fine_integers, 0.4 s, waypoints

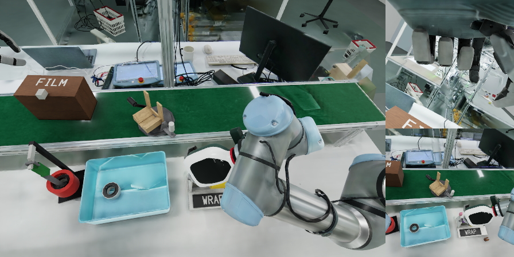R 417 -49 207, 41 -12 -91, 2 99 -12, 39, tips 29 84 193, 32 139 196, 32 113 125, 3 132 142, -23 143 118. L 589 485 491, 55 -67 -50, 78 63 0, 41, tips -21 89 196, -24 144 201, -19 114 125, -3 124 104, 16 127 84. Camera 154 25 818, 56 -4 -83, 1 -100 6
41684,-4927,20740,-112,27168,-1725,3894,2926,8437,19325,3198,13949,19643,3243,11345,12458,267,13153,14242,-2267,14305,11846,58862,48469,49113,9225,19269,-5326,4135,-2093,8940,19613,-2408,14433,20130,-1859,11420,12452,-268,12373,10423,1628,12732,8376

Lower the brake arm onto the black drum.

41348,-13461,27011,-916,27253,-251,4549,2923,8444,19322,3196,13945,19640,3236,11340,12470,267,13155,14245,-2267,14305,11845,58865,48459,49101,9229,19267,-5327,4775,-2083,8969,19600,-2399,14410,20119,-1855,11418,12457,-269,12373,10422,1627,12733,8375
